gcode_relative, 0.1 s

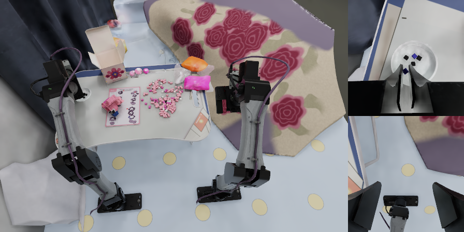R 274 -276 27, 45 1 -89, -2 -100 -2, 87. L 424 364 13, 66 24 -72, 32 -95 -2, 10. Camera -116 -25 702, 49 -3 -87, -9 -100 -2

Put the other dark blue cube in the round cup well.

T1 G91 G1 X0.0 Y0.0 Z0.0 A0.0 B0.0 C0.0 S87.0
T2 G91 G1 X-0.3 Y0.1 Z0.4 A0.0 B0.0 C0.0 S4.8
